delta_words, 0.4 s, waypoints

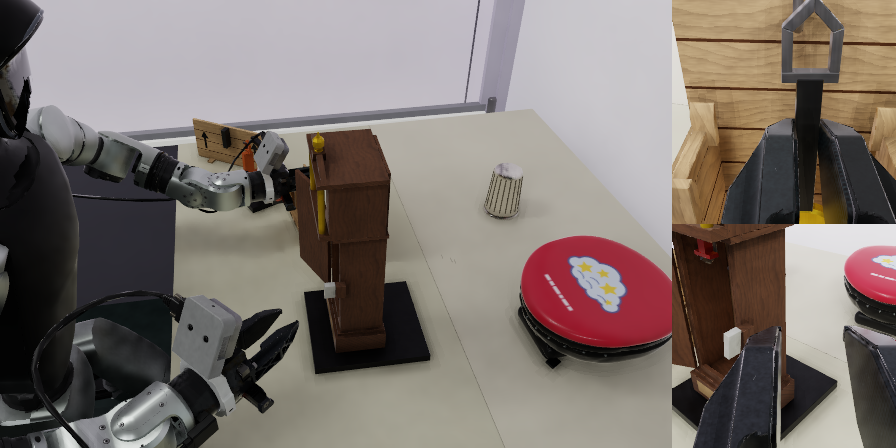R -59 459 414, 65 -1 76, 76 0 -65, 21. L -30 580 857, 93 6 35, 35 0 -94, 7. Camera 679, 0 63 78, 100 1 0

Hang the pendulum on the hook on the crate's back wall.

R right 0 tipaway 0 open 1 L right 16 up 3 away 10 tipaway 0 close 7
